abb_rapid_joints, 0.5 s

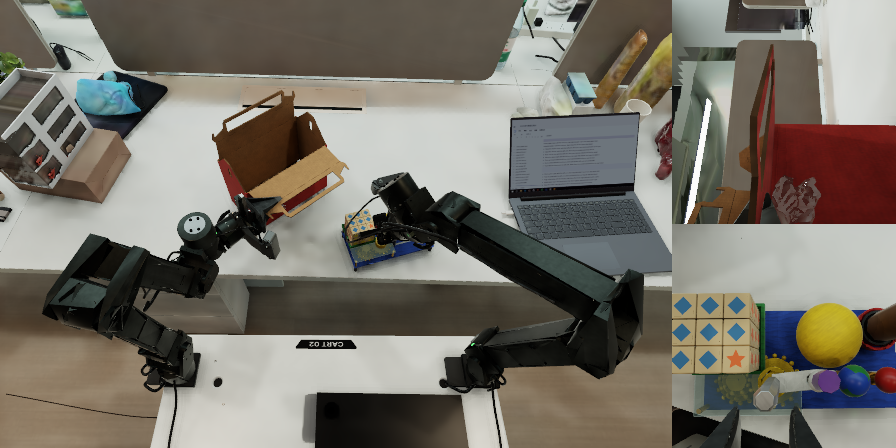R joints 43 73 58 -43 14 22, 265 -120 152, 52 15 -84, 28 -96 0, 26. L joints -16 84 14 72 32 91, 318 122 163, 66 -75 1, 2 0 -100, 3. Camera -177 4 869, 53 -1 -85, 0 -100 2
T_ROB_R: MoveAbsJ [42.5,73.2,57.7,-43.1,14.4,21.5], vmax, fine, tool0;
T_ROB_R: g_MoveTo 25.7;
T_ROB_L: MoveAbsJ [-15.8,84.5,14.1,72.2,32.3,91.1], vmax, fine, tool0;
T_ROB_L: g_MoveTo 2.5;

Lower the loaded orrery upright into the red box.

T_ROB_R: MoveAbsJ [41.5,75.2,56.1,-38.8,13.7,19.9], vmax, fine, tool0;
T_ROB_R: g_MoveTo 26.0;
T_ROB_L: g_MoveTo 0.0;
